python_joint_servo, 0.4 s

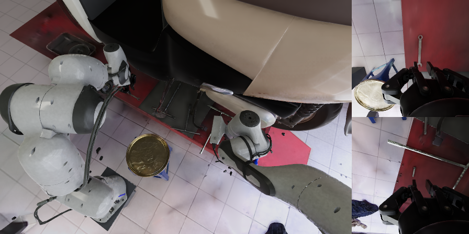R joints -10 27 38 -120 -30 142 119, 528 -59 419, 7 0 -100, 95 30 7, 32. L joints 8 21 17 -123 -10 142 123, 514 577 417, 0 0 -100, 100 -4 0, 32. Camera 179 47 1296, 34 20 -92, 52 -86 0
right.servo_j([-0.166, 0.472, 0.655, -2.096, -0.516, 2.478, 2.081])
right.gripper.move(0.032)
left.servo_j([0.140, 0.364, 0.302, -2.145, -0.174, 2.486, 2.155])
left.gripper.move(0.032)

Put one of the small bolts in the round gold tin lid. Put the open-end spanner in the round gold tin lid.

right.servo_j([-0.168, 0.469, 0.657, -2.102, -0.514, 2.481, 2.079])
left.servo_j([0.150, 0.378, 0.294, -2.133, -0.180, 2.482, 2.162])
